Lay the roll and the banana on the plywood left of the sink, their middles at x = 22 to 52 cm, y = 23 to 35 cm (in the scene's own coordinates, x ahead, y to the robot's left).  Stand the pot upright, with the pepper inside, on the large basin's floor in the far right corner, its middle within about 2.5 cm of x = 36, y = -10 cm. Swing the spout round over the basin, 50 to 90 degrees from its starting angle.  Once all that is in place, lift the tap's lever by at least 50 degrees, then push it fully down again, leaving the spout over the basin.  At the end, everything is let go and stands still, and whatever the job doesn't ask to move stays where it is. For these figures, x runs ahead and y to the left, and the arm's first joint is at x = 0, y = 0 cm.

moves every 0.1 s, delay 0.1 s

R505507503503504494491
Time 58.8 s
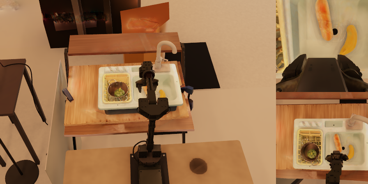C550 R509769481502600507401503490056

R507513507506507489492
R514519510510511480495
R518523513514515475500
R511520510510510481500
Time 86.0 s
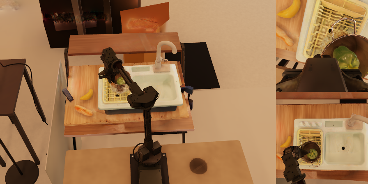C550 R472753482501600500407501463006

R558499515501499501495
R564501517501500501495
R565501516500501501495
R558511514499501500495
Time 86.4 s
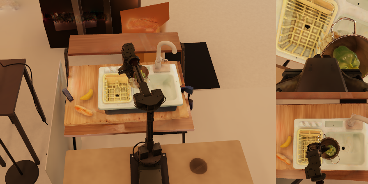C550 R492752487500600500410501457006

R551522514498501500495
R540536511497500500495
R532546509
R524551506498500501495
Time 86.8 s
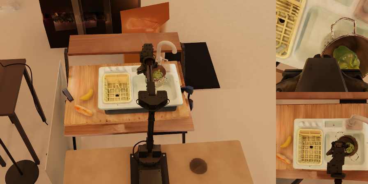C550 R511760491501600501411501455006

R518549504498499501495
R513538502
R508529501
R503521501
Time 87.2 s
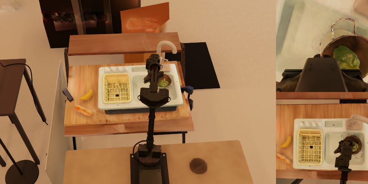C550 R517773492500600500411500454006

R500517501
R499513501
R499509501
R499506501
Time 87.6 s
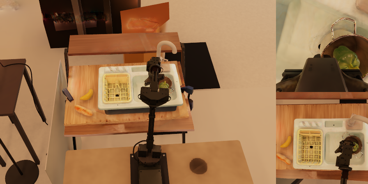C550 R517777492500600500411500454006

R499506501
R499507500499499501517
R499507500499499501517
R500505501500500500513
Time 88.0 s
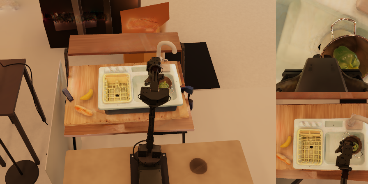C550 R517777492500600500411500454014

R500504499
R500502499
hold
hold
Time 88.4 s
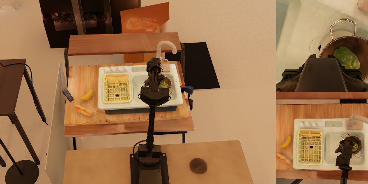C550 R517778492500600500412500453021

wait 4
R500487500
R500474500502500500500
R502466501507500502500
R505462502511501505500
R524459508519502508500
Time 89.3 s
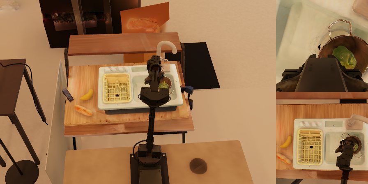C550 R517773493498600503411500454021

R542459513525502510500
R556466518526505511529
R561472522525506512529
R547471528523506511517
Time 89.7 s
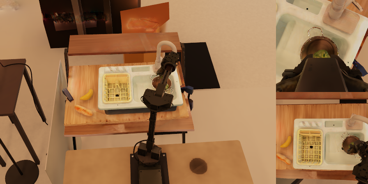C550 R530759499481592534411499454040

R533469534521506510500
R509473538519502509500
R492474539519501509500
R488483527510500505500
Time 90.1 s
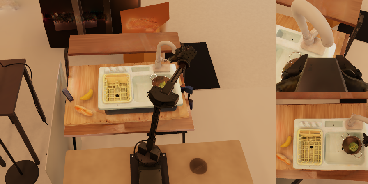C550 R541747512473574561408499461049

R488491516501498502500
R492497507
R496499503
R497500499
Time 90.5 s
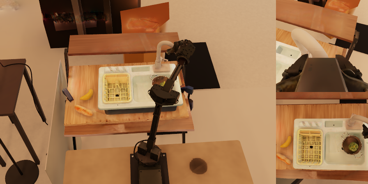C550 R539742519471568567408500461049

R498500499
R498500499
R498500499
R498500500
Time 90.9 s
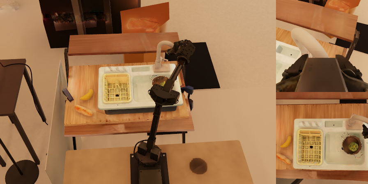C550 R538743519471569567408500460049

hold
hold
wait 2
R493496493501504499500
R487493485502508499500
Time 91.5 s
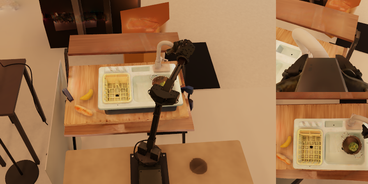C550 R538743519471570565408499460049

R479495478502512499500
R473487473504516498500
R464488476504516499500
R458488481505516499500
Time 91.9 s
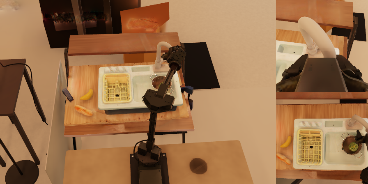C550 R533746511486572568402498482049

R461490490504511499500
R463490495504505499500
R475492499504500500500
R486494500503497500500
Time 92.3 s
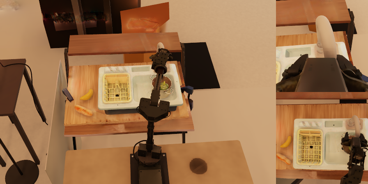C550 R522744508500572570400500501049

R494495500503498500500
R497495500
R497494500
R497495500
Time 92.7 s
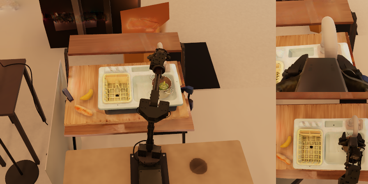C550 R521744508500571570400500500049

R497496499
R498496499
R499498500
hold
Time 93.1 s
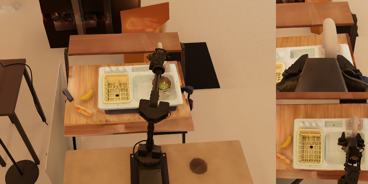C550 R520743508499570572400500499049

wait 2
R505501491
R509503482
R518507470
R525510463500503501500
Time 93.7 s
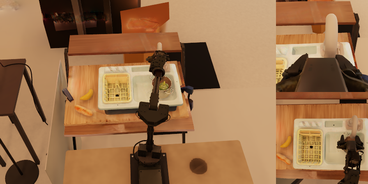C550 R519744503496569572400499496049

R530517471495518519500
R530522482491531538500
R531523496491536544500
R532520504491535543500
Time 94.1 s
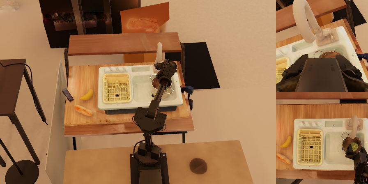C550 R528747495492568573408468520049

R525521515492535543500
R519522522492535544500
R508521526492533543500
R500520528492532543500
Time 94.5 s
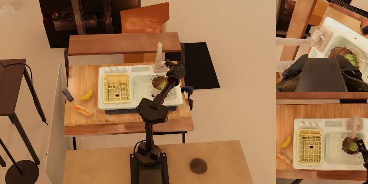C550 R534753500483567572463428558049

R496526531495518526492
R494531533497505509492
R493533530497500502495
R493533526497499501500
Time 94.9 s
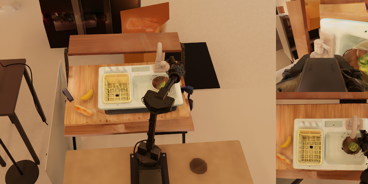C550 R533762513480564574501425566043

R495523520497500501500
R498516516497501502500
R500510508
R502507503
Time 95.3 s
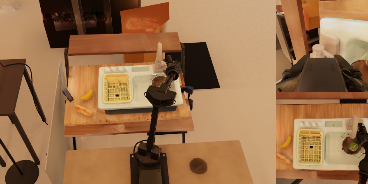C550 R531767519479564574501425566043

R502506501
R502505500
R503505500
R503505500
R502504500
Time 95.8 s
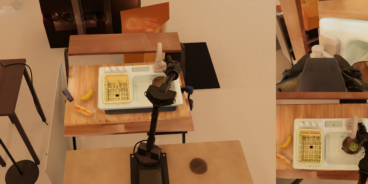C550 R531767519479565573502425566043

R502504500
R502501499
R501501500
hold
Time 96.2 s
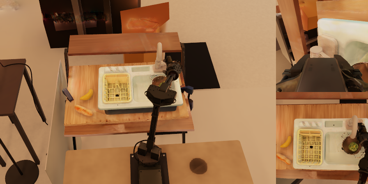C550 R531768519479565573502426567043

hold
R499495502494499500500
R499490504488498499500
R498484510483498499500
R498482514480499499500
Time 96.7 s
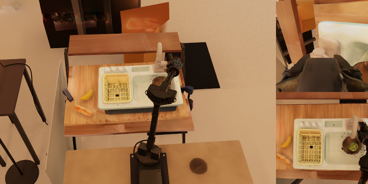C550 R533766520480574564502435576043

R497486517482498499500
R496493517484498500500
R496500511491499500500
R497504505
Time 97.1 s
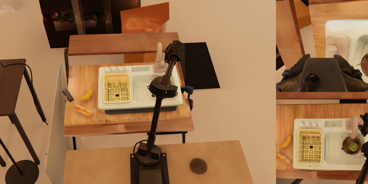C550 R533760526480587546502453588043

R497503500
hold
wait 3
R501499492498499500500
R504498484497500499500
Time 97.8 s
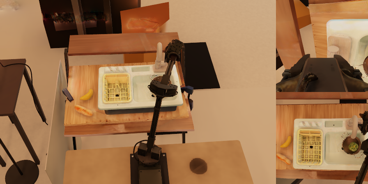C550 R532761527480587545502454589043

R504500479496499499500
R503502476495499499500
R501500477494500500500
R501502476492500500500
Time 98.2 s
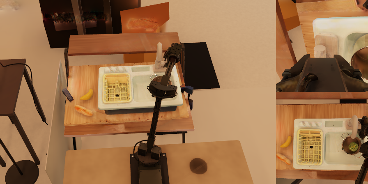C550 R531764520479591537502462593043

R502511479489500500500
R503520481486501501500
R503521487489501501500
R503518491492501501500
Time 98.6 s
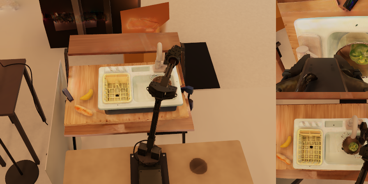C550 R531767513480594526501474597043

R502510495495501500500
R502507497497501500500
R502504497
R502505497
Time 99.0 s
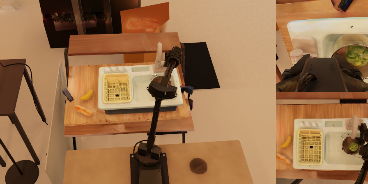C550 R532769512480595523501477597043

R502505497
R502504497
R502503497
R502504498
R501503498
R501502498
R501502499
R501502499
hold
R501501499
hold
R502488501501500500500
R503475503503500499500
R511463497510500500500
R517454493518499500500
R529462480521499500500
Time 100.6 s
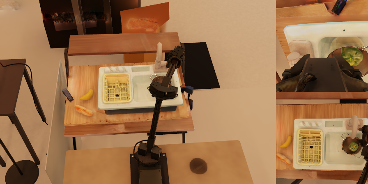C550 R535767509479596520502480598043

R538466470523500499500
R532475475518502499500
R524477484514503498500
R510481496510501498500
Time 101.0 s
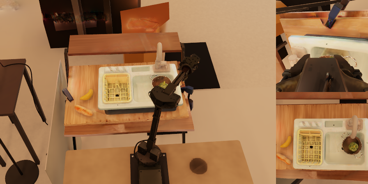C550 R549761497478590537503463593043

R502483503508500498500
R498485507507499498500
R497485507507499498500
R497485507507499498500
R497485507507499498500
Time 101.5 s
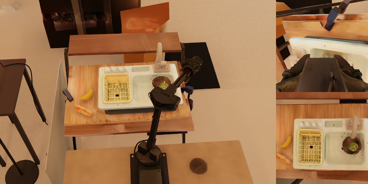C550 R549760496479590538503461592043

R498488504505499499500
R498493503503499499500
R499497502
R499498501
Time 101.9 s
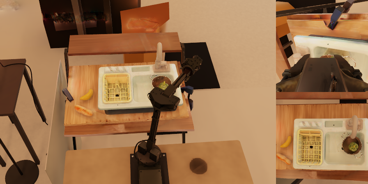C550 R549758497479589541503458591043

hold
hold
hold
hold
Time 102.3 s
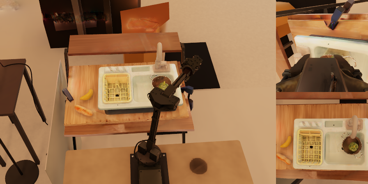C550 R549758497479588542503458591043

hold
hold
hold
hold
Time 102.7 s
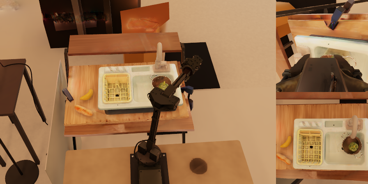C550 R549758497479588542503458591043

hold
hold
hold
hold
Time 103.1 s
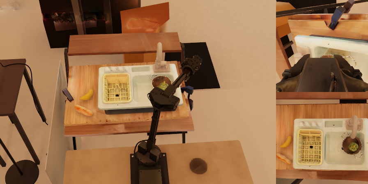C550 R549758497479588542503458591043

hold
hold
hold
hold
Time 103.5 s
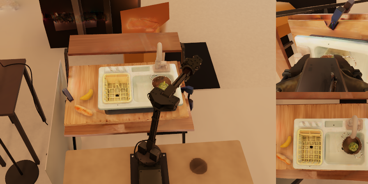C550 R549758497479588542503458591043

done
